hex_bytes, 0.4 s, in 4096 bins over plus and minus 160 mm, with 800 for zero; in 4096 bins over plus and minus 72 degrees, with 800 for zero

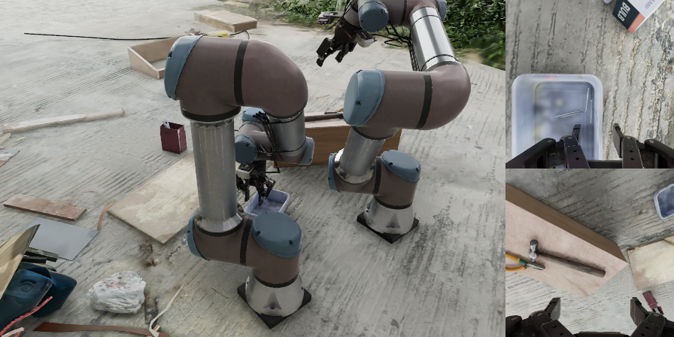R 256 426 1317, -31 88 35, -80 -4 -60, 88. L 8 800 1045, 0 100 1, -91 0 42, 44. Camera 845, 0 54 84, 100 -1 0

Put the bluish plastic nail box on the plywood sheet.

8008008008008008000008008028218008008007EB
